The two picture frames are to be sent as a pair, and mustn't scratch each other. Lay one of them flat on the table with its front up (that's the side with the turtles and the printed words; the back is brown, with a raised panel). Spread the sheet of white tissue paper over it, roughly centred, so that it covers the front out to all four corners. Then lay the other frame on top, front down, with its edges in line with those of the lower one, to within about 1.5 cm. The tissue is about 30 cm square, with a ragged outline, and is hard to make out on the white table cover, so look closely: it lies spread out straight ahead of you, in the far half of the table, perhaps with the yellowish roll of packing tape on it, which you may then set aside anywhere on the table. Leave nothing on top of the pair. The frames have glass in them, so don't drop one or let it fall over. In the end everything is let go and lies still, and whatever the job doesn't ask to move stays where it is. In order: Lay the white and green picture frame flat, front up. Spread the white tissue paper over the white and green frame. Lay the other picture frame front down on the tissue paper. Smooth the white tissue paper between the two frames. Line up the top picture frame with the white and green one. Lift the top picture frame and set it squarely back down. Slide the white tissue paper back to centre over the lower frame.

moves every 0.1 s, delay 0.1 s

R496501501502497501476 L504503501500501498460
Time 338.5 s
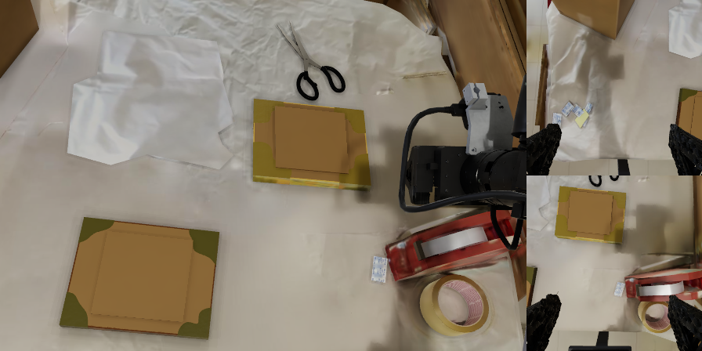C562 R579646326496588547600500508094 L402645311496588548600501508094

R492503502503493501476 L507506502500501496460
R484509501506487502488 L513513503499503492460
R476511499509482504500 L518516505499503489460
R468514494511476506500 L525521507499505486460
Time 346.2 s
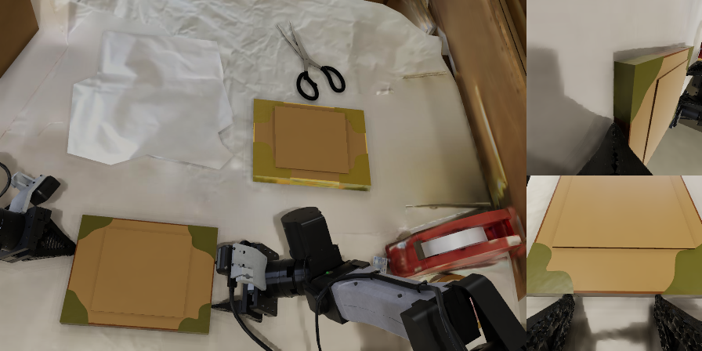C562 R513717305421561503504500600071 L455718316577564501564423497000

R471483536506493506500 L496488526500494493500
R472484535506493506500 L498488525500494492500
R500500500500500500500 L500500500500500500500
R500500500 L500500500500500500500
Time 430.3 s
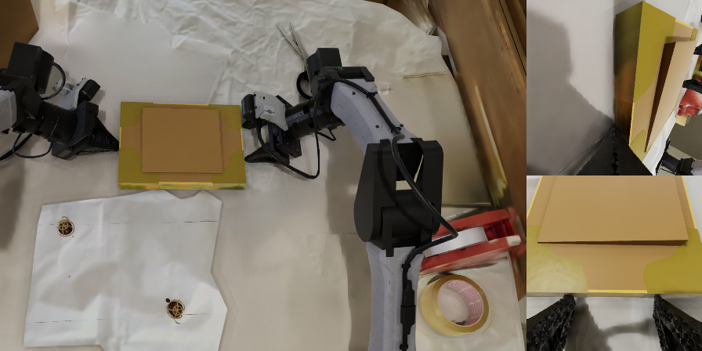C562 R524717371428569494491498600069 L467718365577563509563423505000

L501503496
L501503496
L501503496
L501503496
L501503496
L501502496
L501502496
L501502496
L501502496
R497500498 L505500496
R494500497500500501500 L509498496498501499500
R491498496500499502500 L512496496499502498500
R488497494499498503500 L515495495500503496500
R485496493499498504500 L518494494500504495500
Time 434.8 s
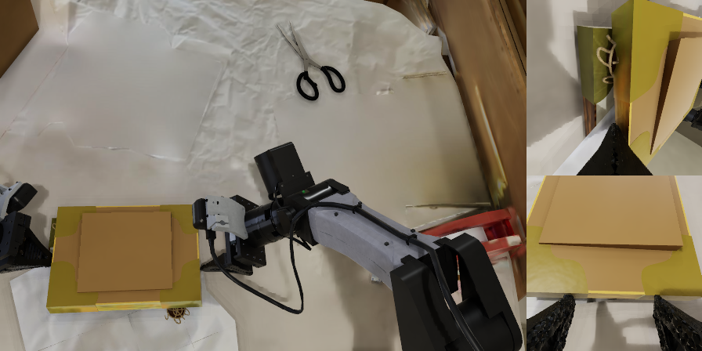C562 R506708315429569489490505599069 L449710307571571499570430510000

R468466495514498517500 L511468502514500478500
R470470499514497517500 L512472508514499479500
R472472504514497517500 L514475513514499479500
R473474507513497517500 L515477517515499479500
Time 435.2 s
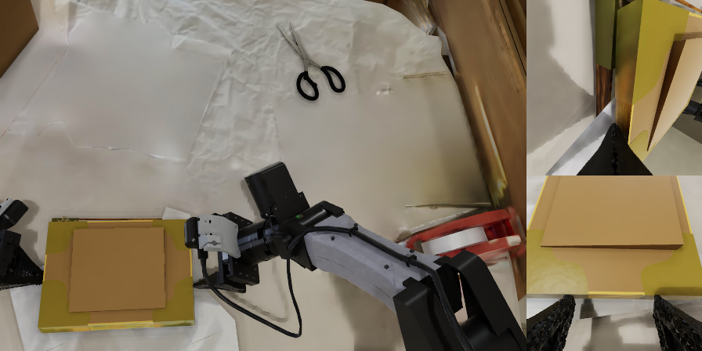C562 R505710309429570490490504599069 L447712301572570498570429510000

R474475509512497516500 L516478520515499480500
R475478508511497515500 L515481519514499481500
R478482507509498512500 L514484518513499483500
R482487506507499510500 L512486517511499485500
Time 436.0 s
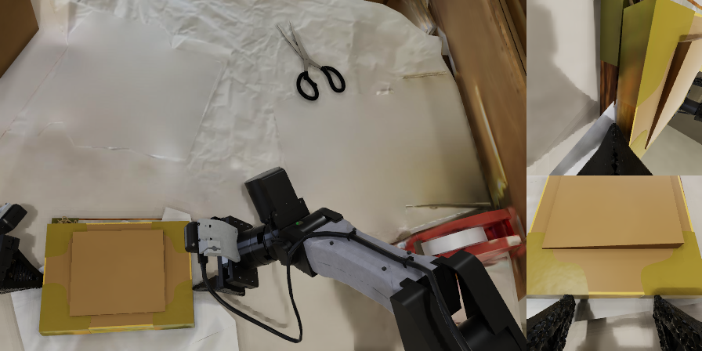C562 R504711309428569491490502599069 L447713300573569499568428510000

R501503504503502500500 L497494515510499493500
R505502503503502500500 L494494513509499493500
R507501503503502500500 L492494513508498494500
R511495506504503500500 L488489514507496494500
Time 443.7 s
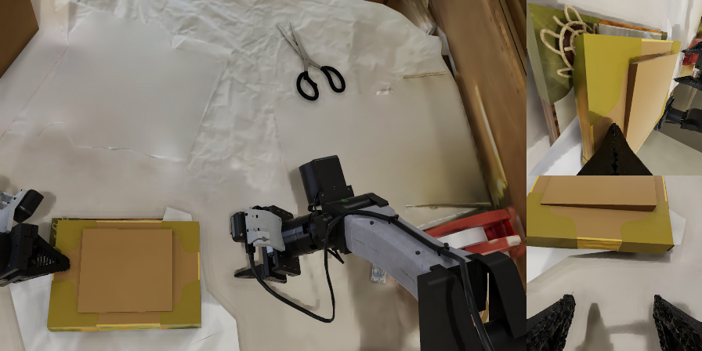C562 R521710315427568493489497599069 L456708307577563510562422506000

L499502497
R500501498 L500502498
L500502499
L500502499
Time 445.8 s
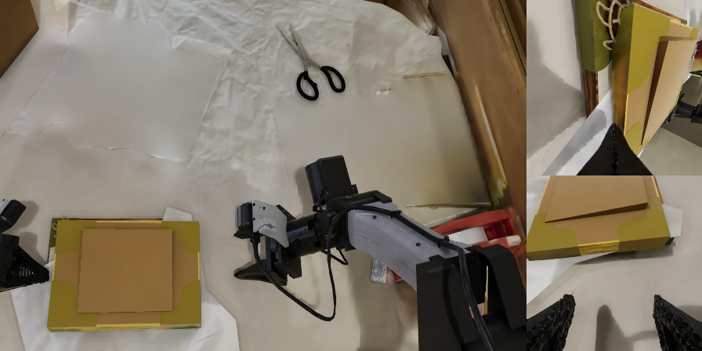C562 R521709314423563490500516599069 L449711302575566506566425506000

R500494495473516504500 L508501505502500496500
R501495494473516504500 L509499508503500496500
R502496494472517504500 L512498509503500495500
R502496493472517504500 L514496510504500494500
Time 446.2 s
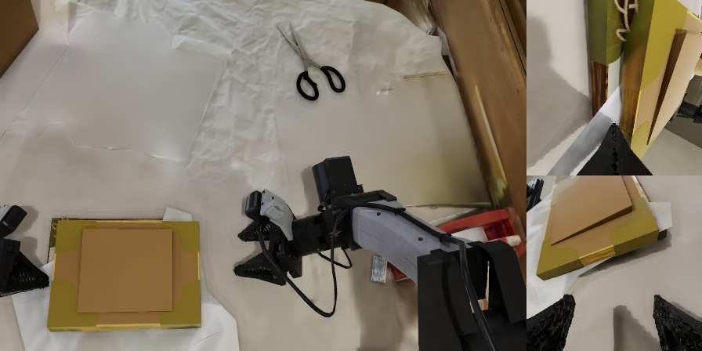C562 R521707314418556489513536592069 L449712301574567505567426507000

R502498492471516504500 L518495511504499493500
R501497494472516505500 L521494512504499493500
R500497496474516505500 L523493513505500493500
R500498496474516505500 L524493511505500493500
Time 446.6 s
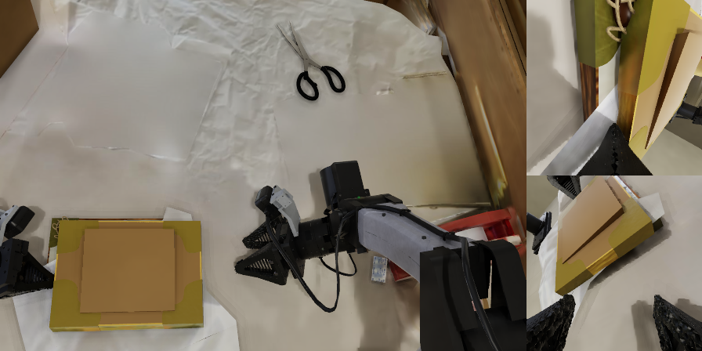C562 R522706312414550489524559577069 L452713301574567504567426509000

R499498499476516505500 L524493511505500493500
R498497501477516506500 L524492511505500493500
R496497502478516506500 L524492510505500493500
R496496503479516506500 L524493509505501494500
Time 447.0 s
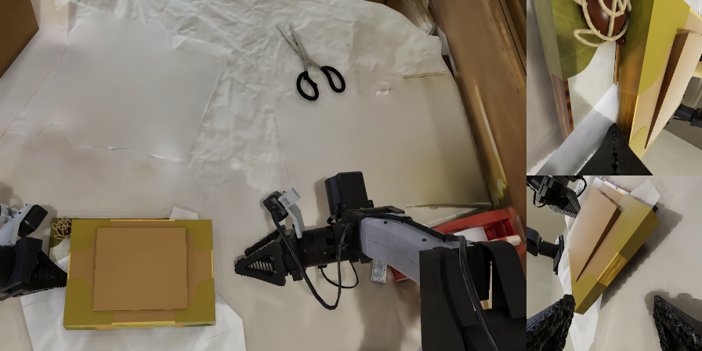C562 R522706310410543490532577555069 L456713302575567504566425509000

R495495504480517506500 L521493508505501494500
R495493505481517506500 L519493507505502494500
R495491505482516506500 L511495506505501496500
R494488507484515507500 L506497505504500497500
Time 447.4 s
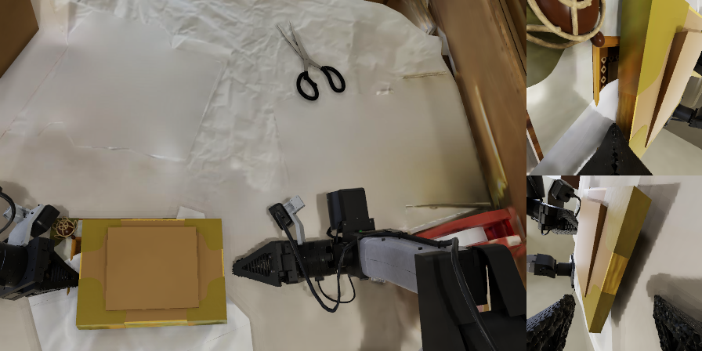C562 R521708308408538495536589528069 L460713302575566504566425508000

R494487508491511506500 L504497505504500497500
R495488506492509505500 L503497506504500497500
R495490504493509504500 L502496506504500497500
R496492500495506503500 L502496506504500497500
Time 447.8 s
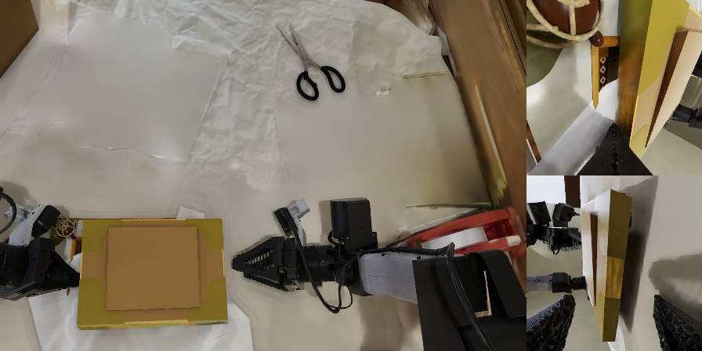C562 R521708309406534500534594508069 L460713302575566504566425508000

R496493498498504502500 L502496506504500497500
R496493500 L503496506505500497500
R497493501503501501500 L503496506505501497500
R497493502504501500500 L503496506505501497500
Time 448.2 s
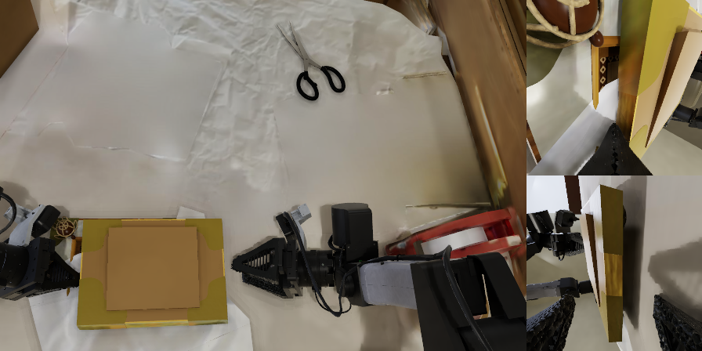C562 R521708308405533502533595499069 L460713302575566504566425508000

R497493502505501500500 L503496505504501497500
R497493502505501500500 L503496505504500497500
R497493502505500500500 L503496505504501497500
R498494503505500500500 L503496505504501498500
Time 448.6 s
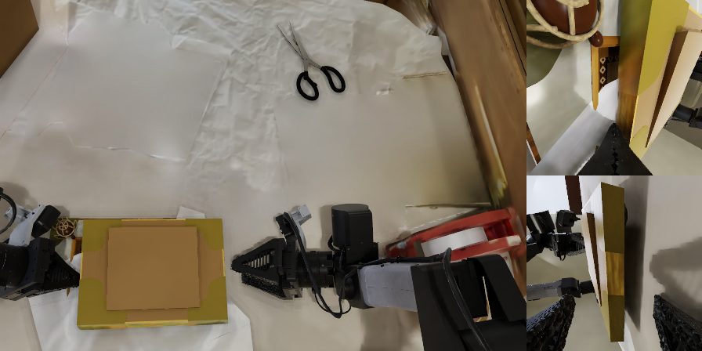C562 R520707308405532502532595499069 L461713302575566504565425508000

R499498503503501500500 L502496505503500498500
R500500503 L502497504503500498500
L502497503
L502497502
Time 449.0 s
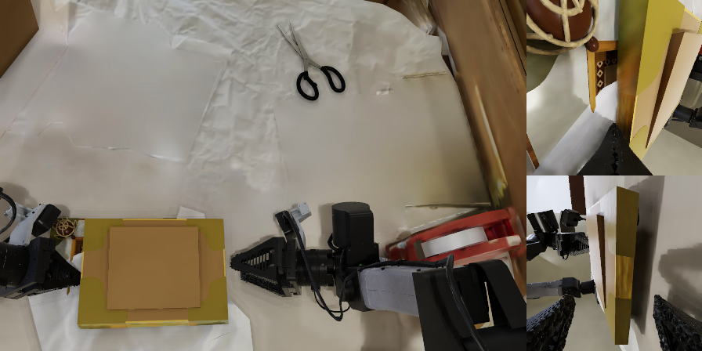C562 R520706308405531503531595502069 L461713302576565505565424506000

L501497502
L501497501
L501498500
L501498500
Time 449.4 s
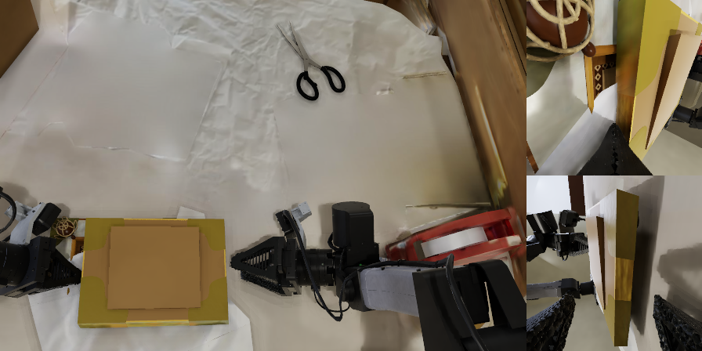C562 R520706309405531504532595503069 L461713303576565506564424505000

L501498500
L501498500
L501498500
L501498500
L501498500
L501498500
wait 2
R495497504
R491493508501501501500 L500498500
R486491508
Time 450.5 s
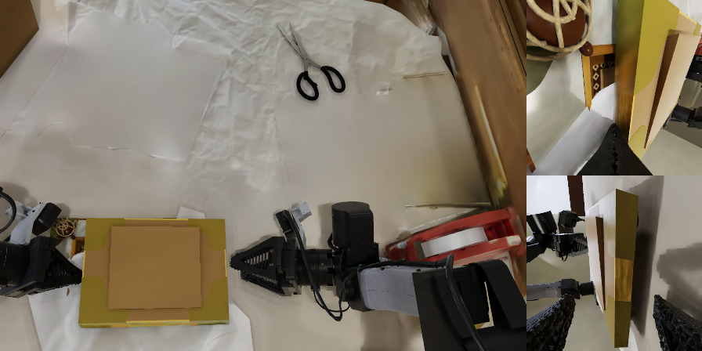C562 R519706309405532504532595502069 L461712303577564506564423505000

R483490508503501503500 L500499501
R484492505502501504500 L501500500
R486495503501501504500
R491498502500500504500 L501500501
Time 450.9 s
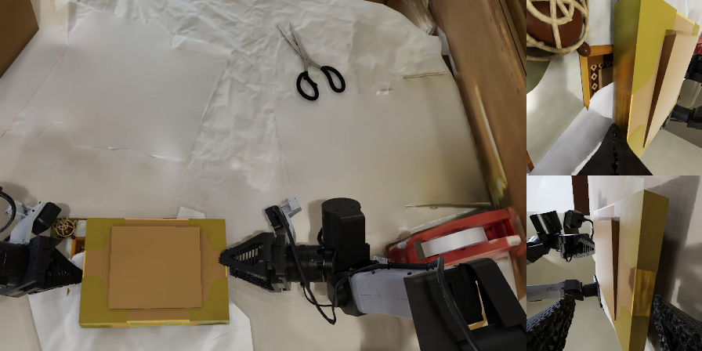C562 R515703309404529504529596503070 L461712303577564506564423505000

R493497501501500504500
R493489500503497507500 L502500500
R493482500505496509500 L502499500
R493479500506495510500 L503499500
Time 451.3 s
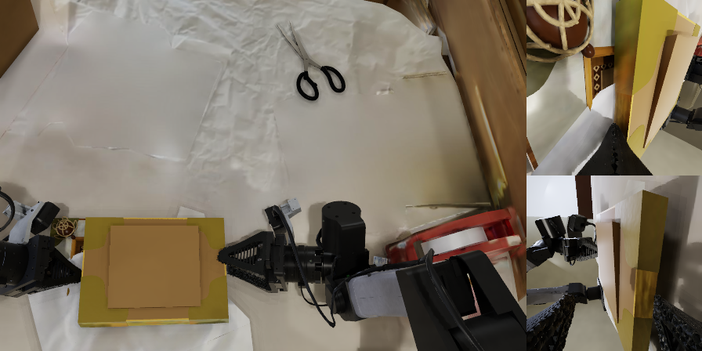C562 R514703310404527506527596501070 L461712303576564507564423506000

R493477499506494511500 L504498500
R490480496506493511500 L506496500501502498500
R488482493506492511500 L508495500501503497500
R485485490505491509500 L509494499501503496500
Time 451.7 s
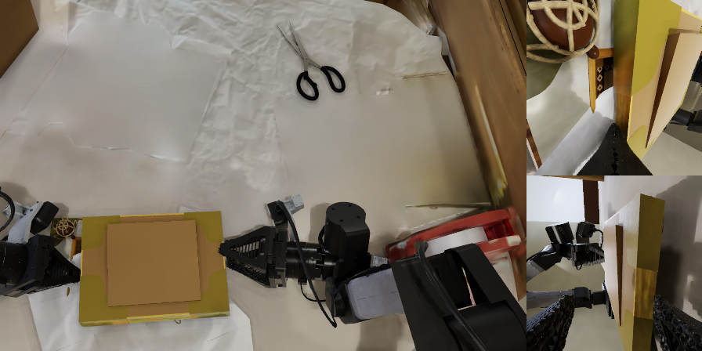C562 R514701312403522510523597501070 L460712303575565507565424507000

R482485489505491508500 L509494499501503496500
R482484488506490507500 L510494499501503495500
R481487484505489506500 L510493499502504495500
R480488480504487506500 L511493499502504495500
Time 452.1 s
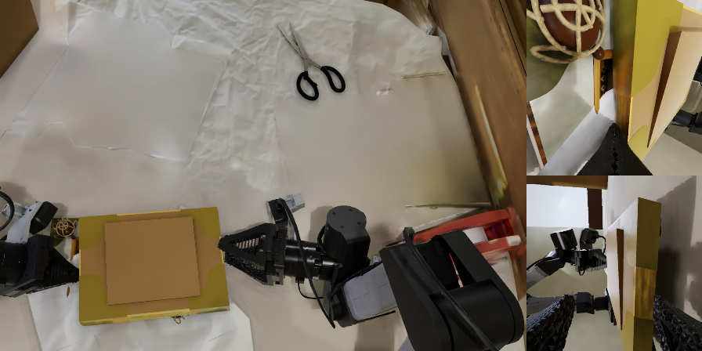C562 R514701314403520514520598501070 L460712304575566508566425508000

R481490479503486505500 L509495499501503496500
R483491478502486505500 L507497499501503497500
R484490477502485505500 L508496499501503497500
R484489477502485505500 L508496499501503497500
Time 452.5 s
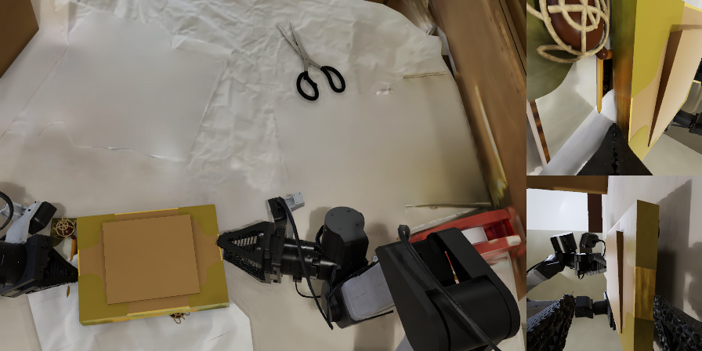C562 R513701315403520516521598502070 L459713303574566508566425508000

R484490477502485505500 L508496499501503496500
R484490477502485505500 L508496499501503496500
R484490477502485505500 L509496499501503496500
R485490477502485505500 L509496499502503496500
R485489477502485505500 L509496499502503496500
R485490477502485505500 L509496499502503496500
R485490477502485505500 L509496499501503496500
R485490477502485505500 L509496499501503496500
R485489477502485505500 L509496499502503496500
R485490477502485505500 L509496499502503496500
R485490477502485505500 L509496499502503496500
R500500500500500500500 L500500500500500500500
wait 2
R499499498
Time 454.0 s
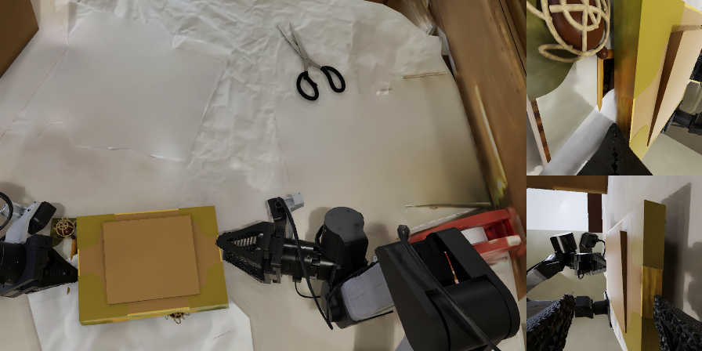C562 R513701315403520516521598502070 L459712303574566508566425509000

R499499498
hold
R501501497500498500500
R503503495500496499500
R506505495500495499500
R508506495500494499500
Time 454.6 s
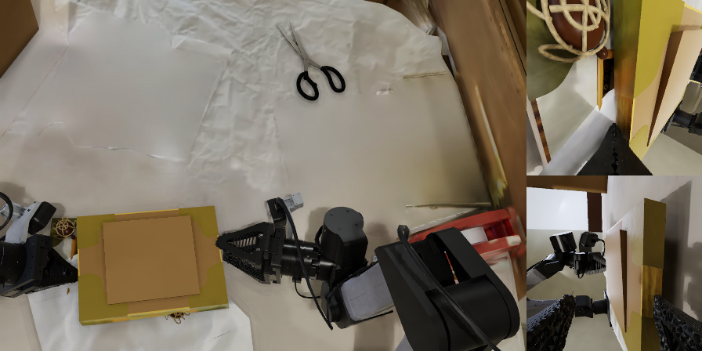C562 R513702315403521515521598502070 L459712303574566508566425509000

R507504497501494499500
R505503501502495499500
R502502504503495498500
R500500506504495499500
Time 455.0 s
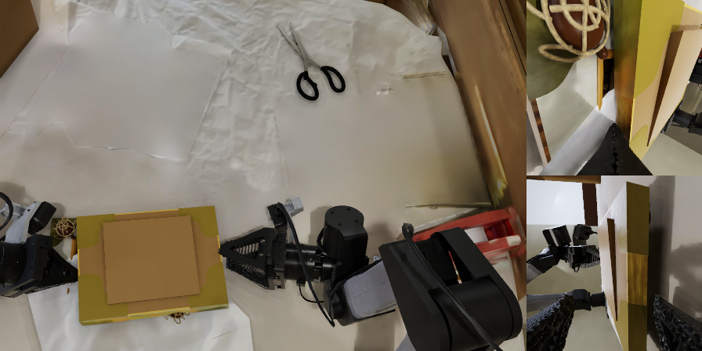C562 R514704313403523510523597500070 L459712303574566508566425509000

R499499506504496499500
R498498505504497500500
R498497504503498500500
R498496504503498501500
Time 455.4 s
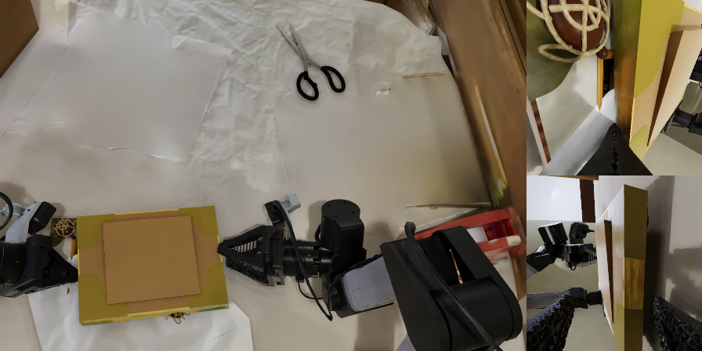C562 R514705314403524508524597501070 L459712303574566508566425509000

R499496505503498501500
R499496505503498501500
R499496505503498501500
R500497504503498501500
R500498502
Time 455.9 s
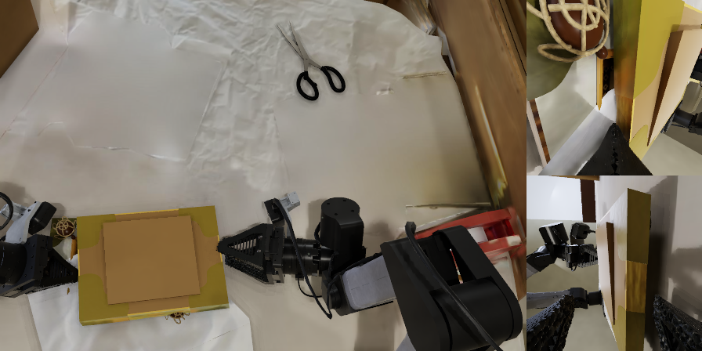C562 R514704314403524508524597503070 L460712303574566508566425509000

hold
hold
hold
hold
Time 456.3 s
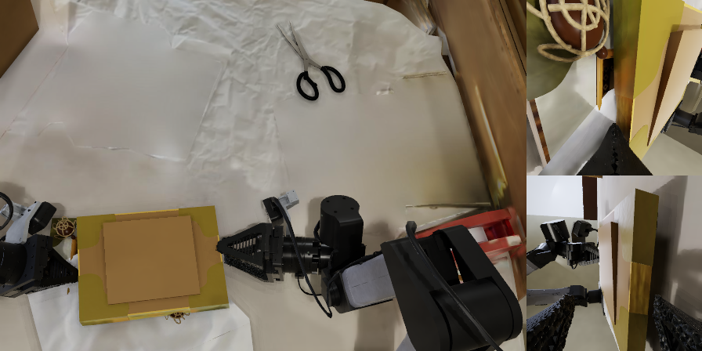C562 R513704314403523506523597505070 L460712303574566508566425509000

hold
R499502502 L500499499
R498503503 L501498499
R498503503 L501497499
R497504501 L500496500
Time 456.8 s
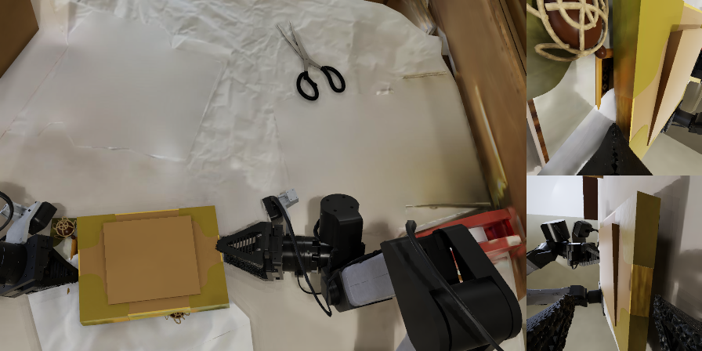C562 R513704315403523506523597505070 L460712303574566507566425508000

R496503501 L502495501
R495502501 L503495502500499499500
R495501501 L508494504
R495501501 L511493506501499498500
